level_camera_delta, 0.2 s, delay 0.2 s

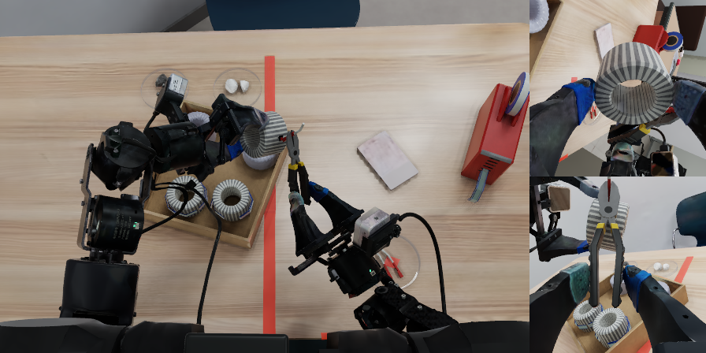R 32 682 267, -55 -20 81, 73 36 58, 27. L -37 653 343, 75 52 42, 51 -85 15, 62. Camera 865, -3 92 39, 100 3 0

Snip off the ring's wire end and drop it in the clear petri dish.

R537510480477498480473 L500500500500500500485
